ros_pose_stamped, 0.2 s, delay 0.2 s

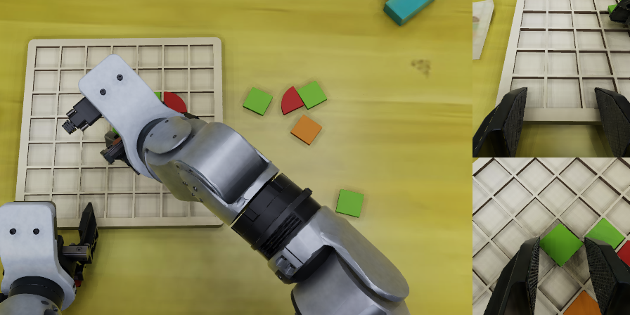R 349 101 30, 45 45 -77, 71 -70 0, 33. L 263 164 16, 84 1 -55, 2 -100 0, 53. Camera 100 -19 705, 31 0 -95, 1 -100 0
right_pose: {position: {x: 0.3488, y: 0.1015, z: 0.0299}, orientation: {x: -0.867, y: -0.363, z: -0.315, w: 0.129}}
right_gripper: {position: 0.0332}
left_pose: {position: {x: 0.2626, y: 0.1645, z: 0.0159}, orientation: {x: -0.879, y: -0.009, z: -0.476, w: 0.002}}
left_gripper: {position: 0.0531}

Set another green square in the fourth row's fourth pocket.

right_pose: {position: {x: 0.3502, y: 0.1029, z: 0.0220}, orientation: {x: -0.866, y: -0.365, z: -0.313, w: 0.136}}
right_gripper: {position: 0.0262}
left_pose: {position: {x: 0.2507, y: 0.1628, z: -0.0004}, orientation: {x: -0.895, y: 0.001, z: -0.445, w: 0.005}}
left_gripper: {position: 0.0524}
